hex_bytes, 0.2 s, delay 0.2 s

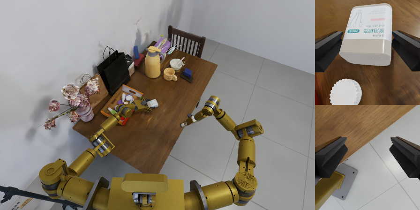R 224 1199 613, -17 95 26, 92 6 39, 64. L -40 1303 869, 58 63 52, 52 20 -83, 70. Camera 1334, 1 83 55, 100 -1 0

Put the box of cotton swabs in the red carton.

8008008008008008004B38FD7A96E682A7E77C0668
